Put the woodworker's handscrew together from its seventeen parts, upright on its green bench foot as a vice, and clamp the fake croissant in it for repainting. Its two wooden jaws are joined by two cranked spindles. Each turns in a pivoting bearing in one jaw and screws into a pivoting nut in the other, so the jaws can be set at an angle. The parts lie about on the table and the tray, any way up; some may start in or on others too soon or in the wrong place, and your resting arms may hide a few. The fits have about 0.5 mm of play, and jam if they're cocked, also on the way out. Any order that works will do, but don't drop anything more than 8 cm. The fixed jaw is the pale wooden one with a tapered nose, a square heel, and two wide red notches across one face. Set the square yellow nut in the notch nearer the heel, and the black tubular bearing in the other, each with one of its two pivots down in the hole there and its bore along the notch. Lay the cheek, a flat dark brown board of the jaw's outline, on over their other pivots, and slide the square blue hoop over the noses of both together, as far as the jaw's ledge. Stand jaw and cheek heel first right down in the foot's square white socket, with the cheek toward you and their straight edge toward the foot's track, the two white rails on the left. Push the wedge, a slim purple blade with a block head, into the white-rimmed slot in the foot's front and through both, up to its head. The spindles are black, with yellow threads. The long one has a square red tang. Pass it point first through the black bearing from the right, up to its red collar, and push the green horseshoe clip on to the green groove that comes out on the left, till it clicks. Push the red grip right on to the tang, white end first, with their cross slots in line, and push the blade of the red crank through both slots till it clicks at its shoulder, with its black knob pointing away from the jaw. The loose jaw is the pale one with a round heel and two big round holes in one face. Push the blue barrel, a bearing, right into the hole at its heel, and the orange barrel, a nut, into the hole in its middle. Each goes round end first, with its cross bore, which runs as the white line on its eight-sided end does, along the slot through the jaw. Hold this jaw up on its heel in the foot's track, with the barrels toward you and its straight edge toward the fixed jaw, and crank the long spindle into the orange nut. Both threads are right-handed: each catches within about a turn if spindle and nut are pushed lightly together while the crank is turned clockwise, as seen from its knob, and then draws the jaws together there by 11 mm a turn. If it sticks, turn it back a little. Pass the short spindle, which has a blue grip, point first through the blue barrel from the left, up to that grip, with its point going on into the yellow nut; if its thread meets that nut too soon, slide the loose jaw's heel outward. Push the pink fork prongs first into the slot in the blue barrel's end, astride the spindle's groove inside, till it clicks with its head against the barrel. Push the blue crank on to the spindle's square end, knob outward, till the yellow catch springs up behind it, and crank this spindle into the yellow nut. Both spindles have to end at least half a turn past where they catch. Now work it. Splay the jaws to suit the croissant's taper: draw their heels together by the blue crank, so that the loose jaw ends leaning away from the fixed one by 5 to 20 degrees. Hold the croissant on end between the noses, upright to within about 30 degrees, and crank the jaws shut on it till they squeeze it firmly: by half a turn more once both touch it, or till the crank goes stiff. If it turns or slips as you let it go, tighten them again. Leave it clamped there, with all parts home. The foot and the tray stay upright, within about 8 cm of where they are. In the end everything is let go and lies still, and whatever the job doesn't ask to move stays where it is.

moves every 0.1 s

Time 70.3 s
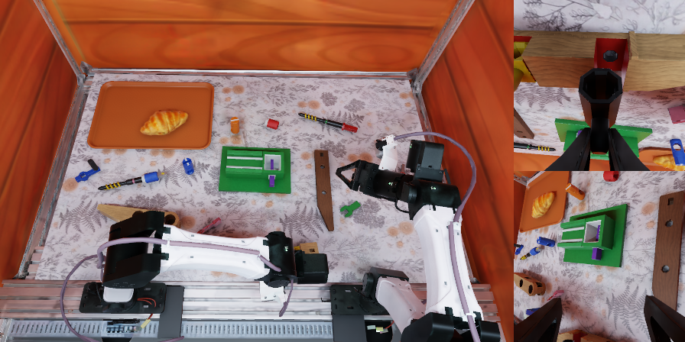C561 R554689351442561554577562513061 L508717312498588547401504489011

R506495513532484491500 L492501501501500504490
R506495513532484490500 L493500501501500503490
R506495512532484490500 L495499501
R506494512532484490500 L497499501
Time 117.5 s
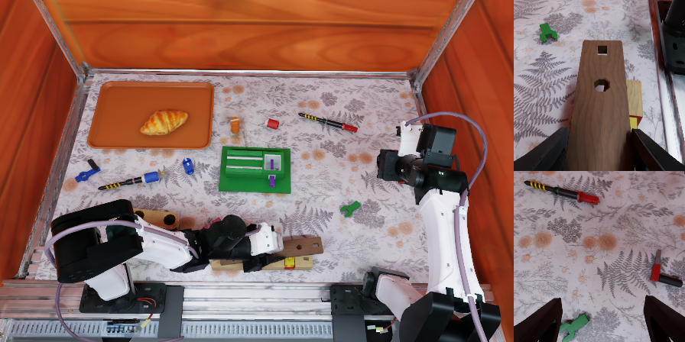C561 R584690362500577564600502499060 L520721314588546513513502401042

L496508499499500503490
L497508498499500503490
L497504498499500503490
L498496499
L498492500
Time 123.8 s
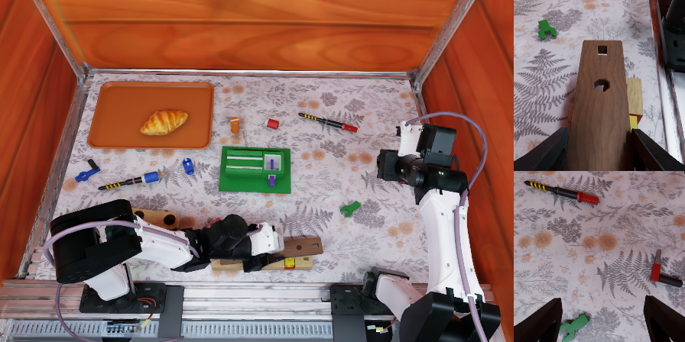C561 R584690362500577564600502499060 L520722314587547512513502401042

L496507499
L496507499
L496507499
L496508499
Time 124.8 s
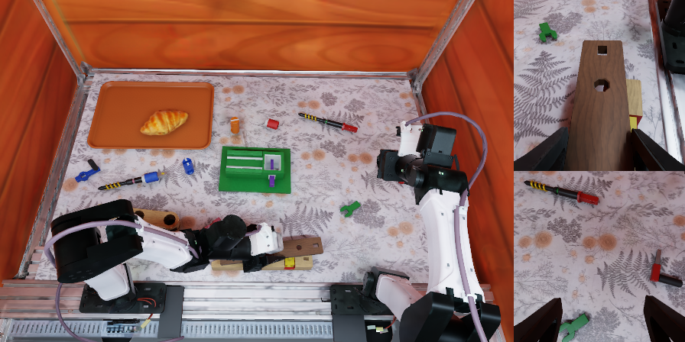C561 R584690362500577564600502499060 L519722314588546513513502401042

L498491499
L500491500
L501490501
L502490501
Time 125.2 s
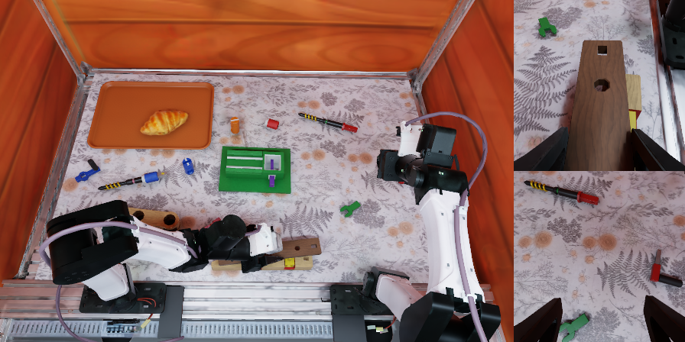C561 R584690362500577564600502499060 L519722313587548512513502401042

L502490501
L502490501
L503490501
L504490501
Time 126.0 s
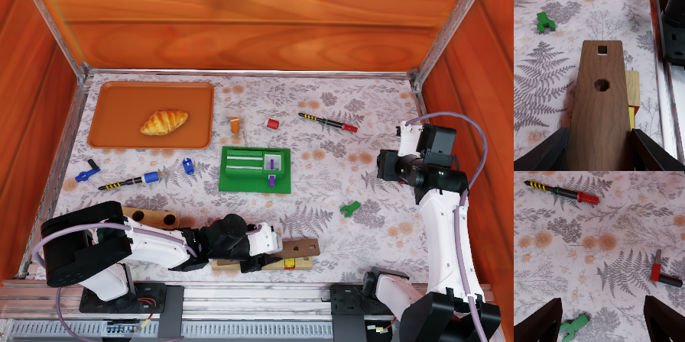C561 R584690362500577564600502499060 L518722313585551512513501401042

L504491502501500496490
L504492501501500496490
L504492501501500497490
L504493501501500497490
L503494501501500497490
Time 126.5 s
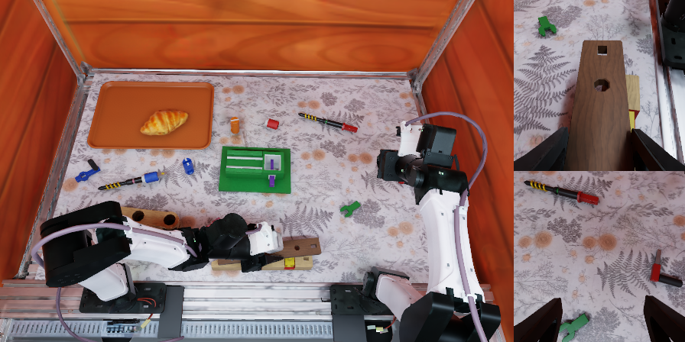C561 R584690362500577564600502499060 L518721313586550512513502401042

L502496501
L501498500
hold
hold
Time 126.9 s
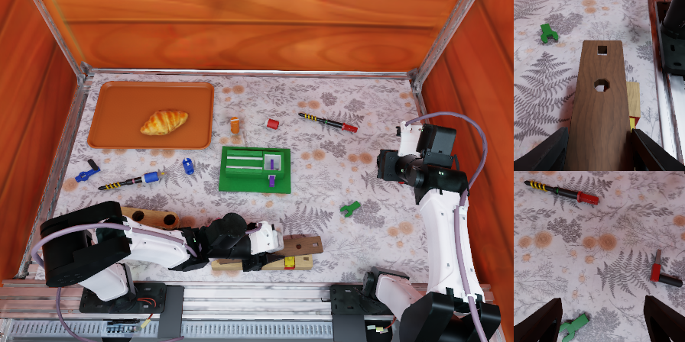C561 R584690362500577564600502499060 L519719313587547513513502401042

L499502500
L499502500
L499502500
L499502499
L499502499
L498504499
L497507499499500502490
L498507499
L497507498
L497507499
L497507499
L497507499
L497507498
L498507498
L497507498
L497507499
L497507499
L498507499
L498507498
L498506499
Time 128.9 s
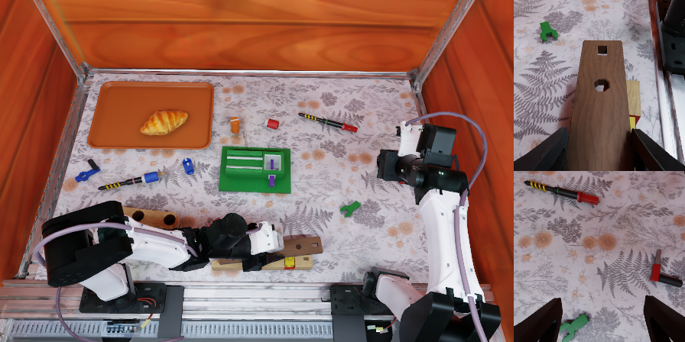C561 R584690362500577564600502499060 L519720313587548512513502401042

L498503499
L498502499
L499501499
hold
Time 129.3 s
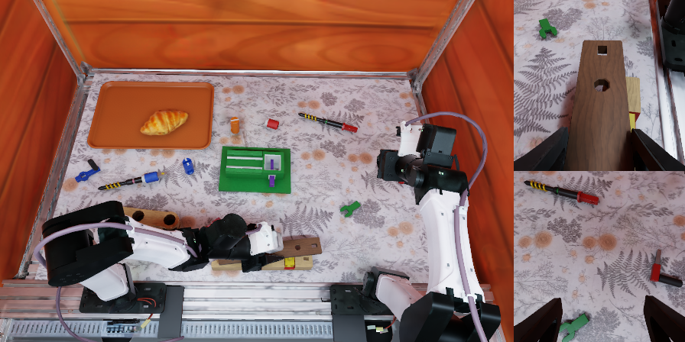C561 R584690362500577564600502499060 L519721313587549512513502401042

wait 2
L500503500
L500506500
L500509500
L501509500501500498490
L500506500
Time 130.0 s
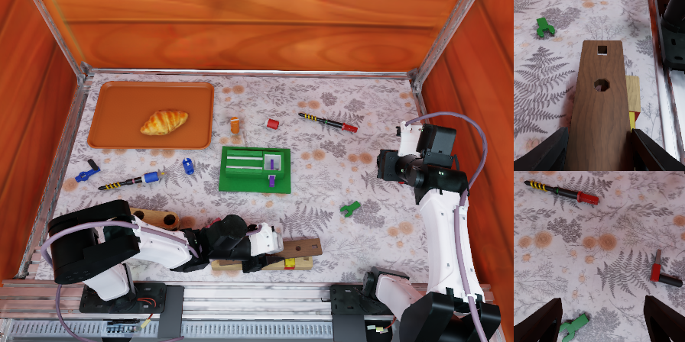C561 R584690362500577564600502499060 L519722313587547512512501401042

L499506500
L497508501
L497508501
L496509501500499503490
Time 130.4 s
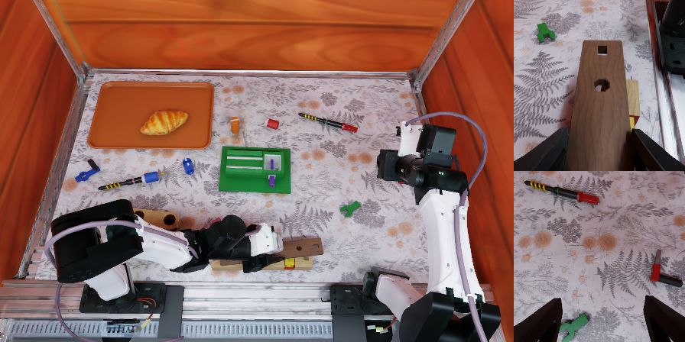C561 R584690362500577564600502499060 L520721313588546512512502401042

L496509501500499503490
L496509501500499503490
L496509501500499503490
L497506501500499503490
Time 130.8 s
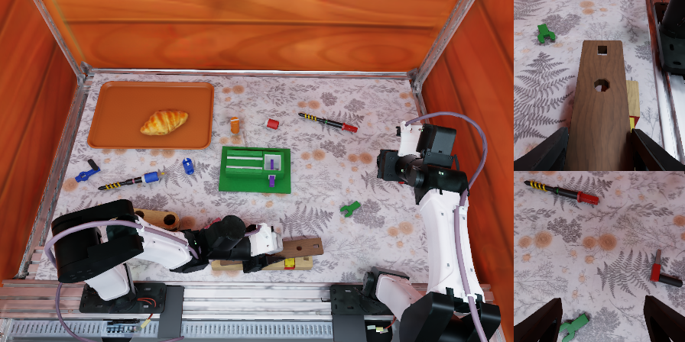C561 R584690362500577564600502499060 L520721313589545512512502401042

L497503500
L498497500500500502490
L498491500
L495489498500501502490
L494486496500503501490
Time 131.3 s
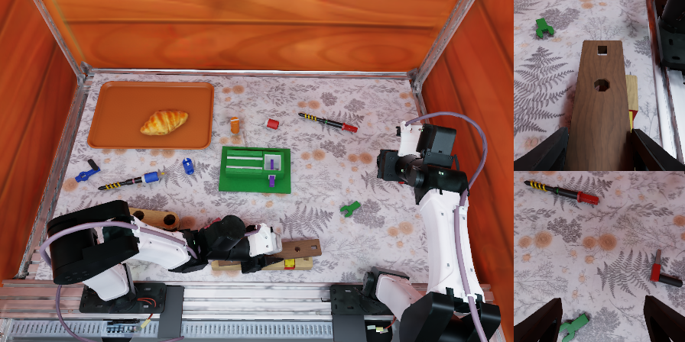C561 R584690362500577564600502499060 L518722312587548511512501401042

L494485495501505500490
L494486494501506499490
L492488494502506500490
L492490494502507500490
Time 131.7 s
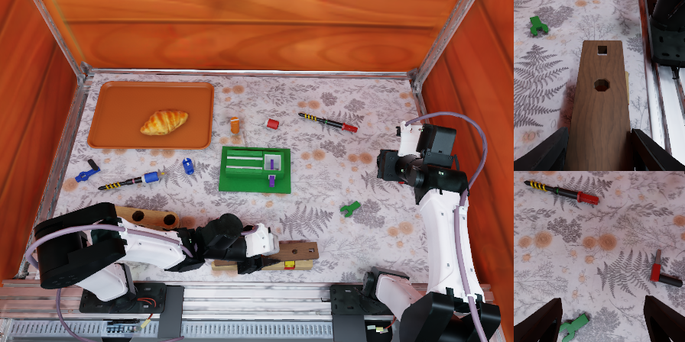C561 R584690362500577564600502499060 L517721311587549508509499400042

L492490494502507500490
L493490495502507500490
L495490496503506499490
L497490496503504499490
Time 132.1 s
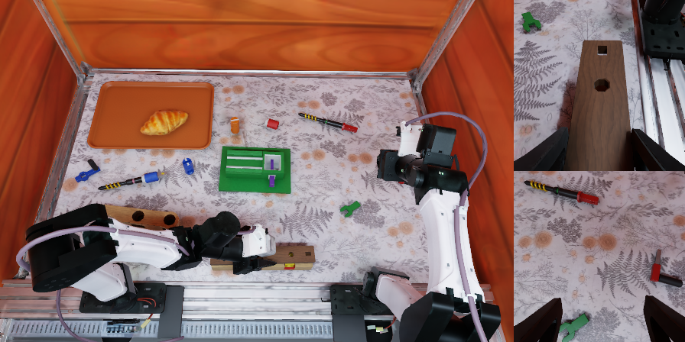C561 R584690362500577564600502499060 L514721310586551504505499400042

L499490498503503498490
L500489499503503498490
L501488499503503497490
L501488499503503497490
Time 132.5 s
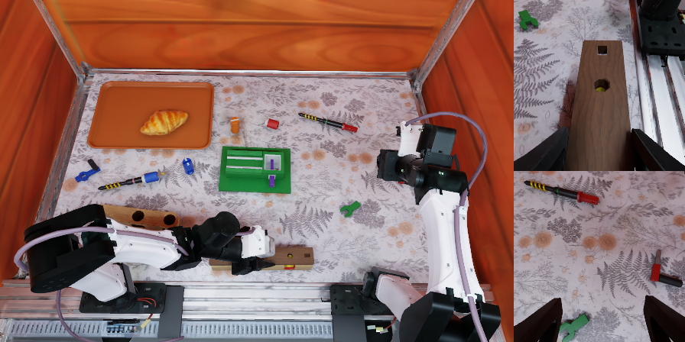C561 R584690362500577564600502499060 L514721309586551503504499400042

L501489500503502497490
L501493501
L500497501
hold
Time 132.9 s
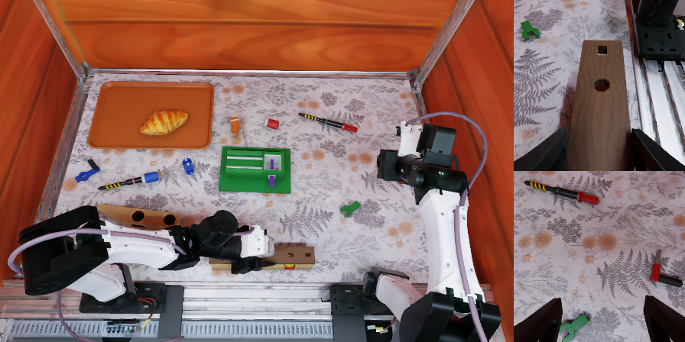C561 R584690362500577564600502499060 L514718309587549502502502400042

hold
L501498500
L501498501
L502501501
L502505501
L503507501500499499490
L503509501
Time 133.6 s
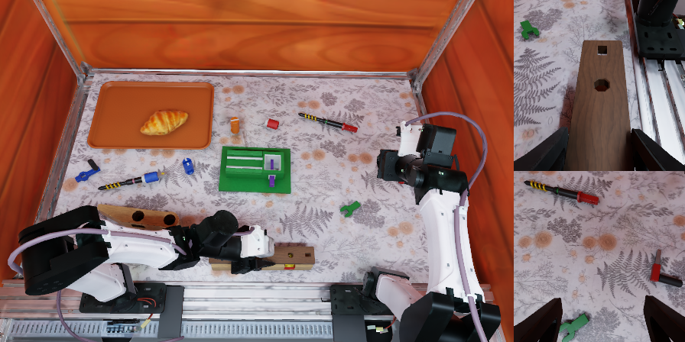C561 R584690362500577564600502499060 L514718309587549502502502400042

L503508501
L502506500
L502503500
L502503500
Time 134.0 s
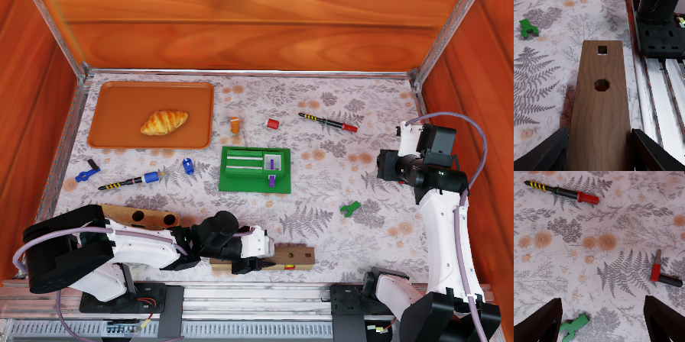C561 R584690362500577564600502499060 L514719309587549502502502400042

L501504501
L502504501
L501504501
L501502501
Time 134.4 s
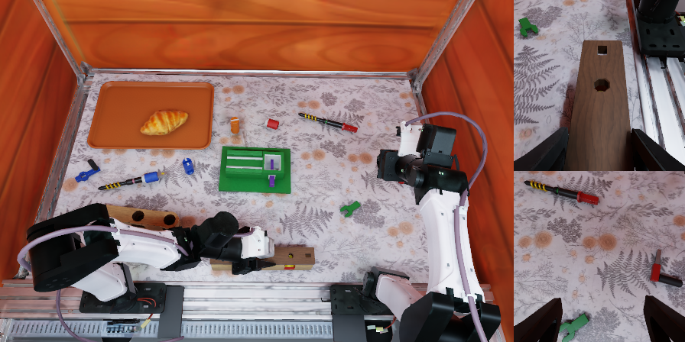C561 R584690362500577564600502499060 L514720309587549502502502400042

hold
hold
hold
hold
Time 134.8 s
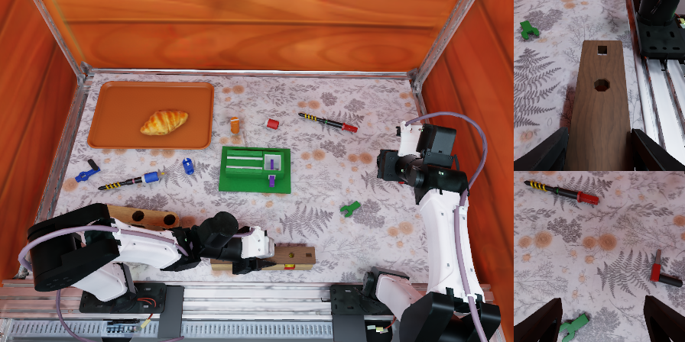C561 R584690362500577564600502499060 L514720309588548503502502400042

hold
L499503499
L499504499499500501490
L499504499
L499502499
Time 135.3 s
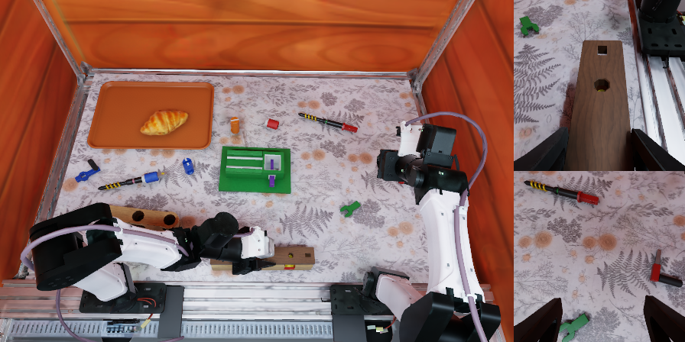C561 R584690362500577564600502499060 L514721309587549503503502400042

hold
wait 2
L500503500
L500505500
L500508500
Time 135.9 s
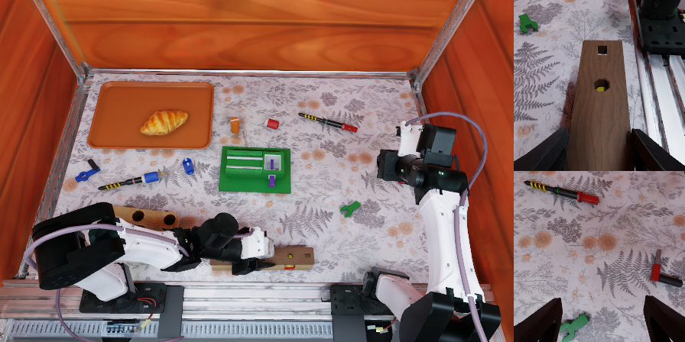C561 R584690362500577564600502499060 L514722309587549503503502400042

L500506500
L501503500
hold
hold
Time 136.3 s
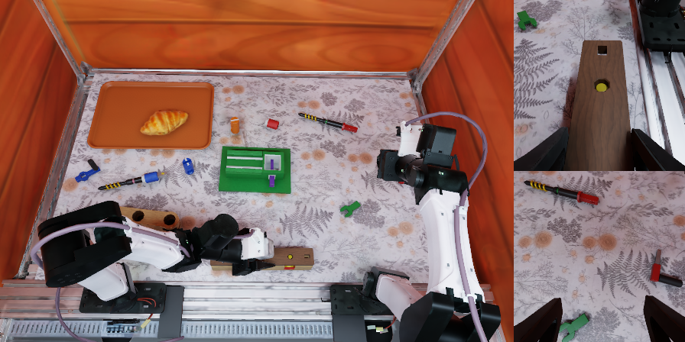C561 R584690362500577564600502499060 L514724309587549503503502400042

hold
hold
L499502500
L499504499
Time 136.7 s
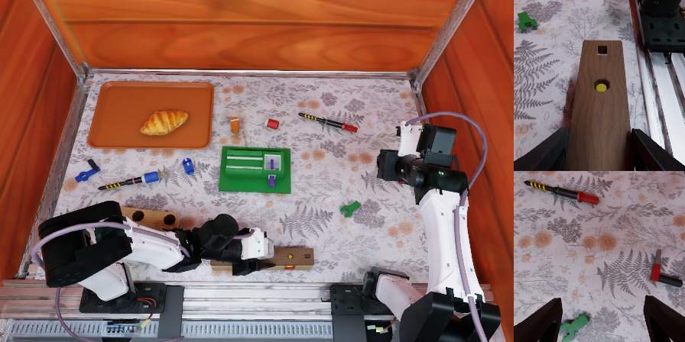C561 R584690362500577564600502499060 L514724309587549503503502400042

L499507499
L500509499
L500508500
L501506500
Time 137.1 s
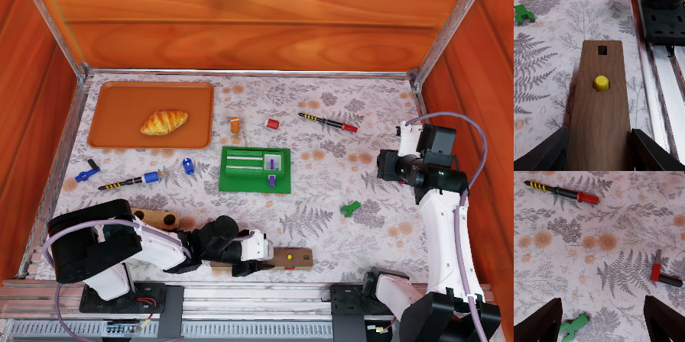C561 R584690362500577564600502499060 L514726309587550503503501400042

L500503500
hold
hold
hold
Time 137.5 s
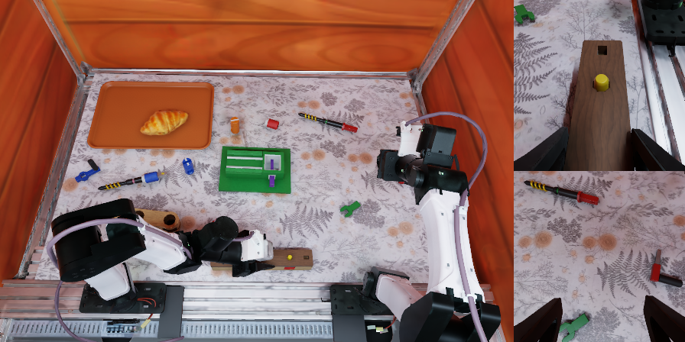C561 R584690362500577564600502499060 L514727309587549503503502400042

hold
L500500500500501500528
L500500500500501500528
L500500499500501500525
L500501498
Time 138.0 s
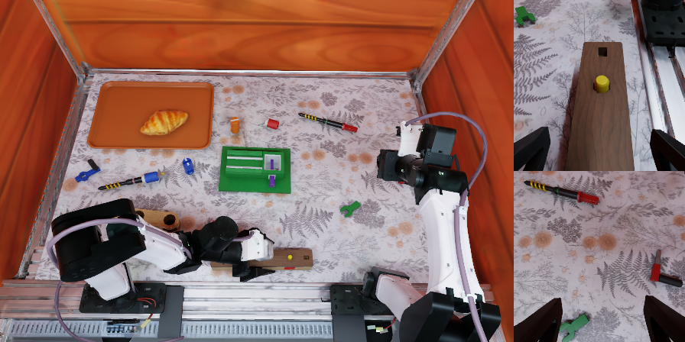C561 R584690362500577564600502499060 L514727309587548503503502400068

L500501498
L500501498
L500501498
L500501499
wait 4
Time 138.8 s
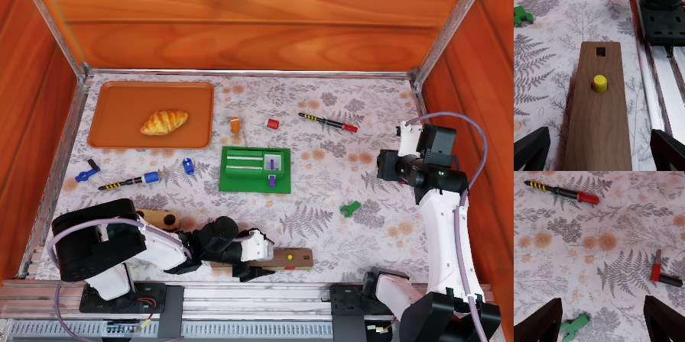C561 R584690362500577564600502499060 L514727309587548502502501400068

hold
L495498500
L491496500
L482489500500499501500
L474483502500497501500
L476477507500492501480
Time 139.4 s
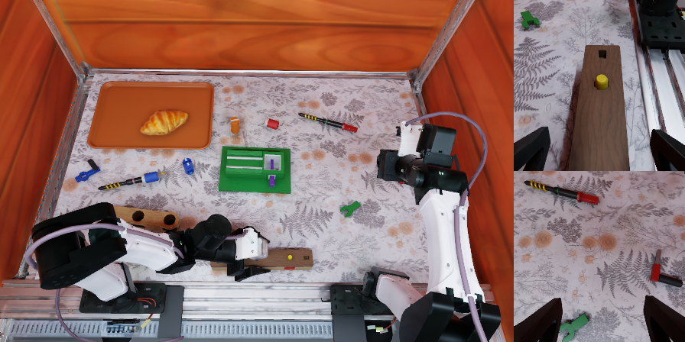C561 R584690362500577564600502499060 L511722309588547504503502400064

L481478510499487502480
L488482516498481504489
L492484522497475506500
L497484527497471505500
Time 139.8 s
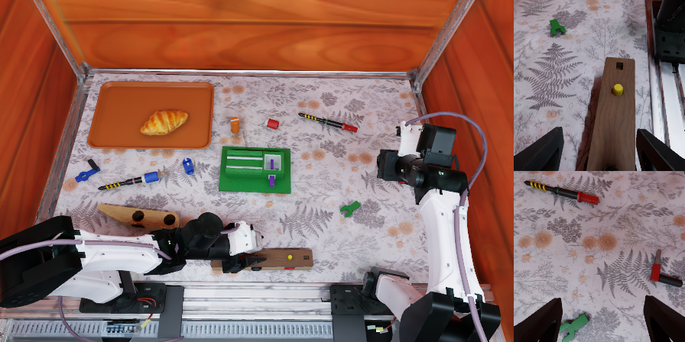C561 R584690362500577564600502499060 L508716312587547513514502401049

L501479530498469503500
L501484533498467501500
L500490534499466501500
L499496534499465500500
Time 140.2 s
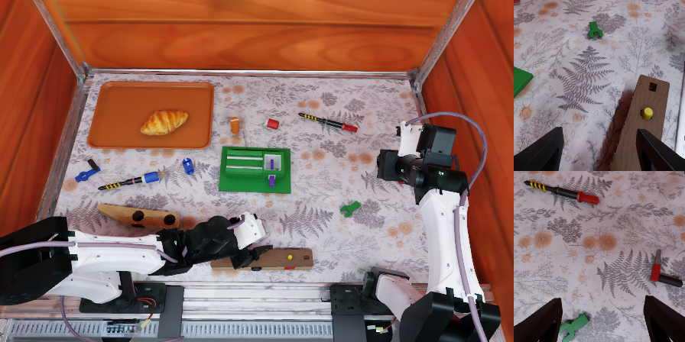C561 R584690362500577564600502499060 L510712319579549536541501409049

L500501534499465500500
L499502534500465500500
L500499535501465498500
L499497534502466497500
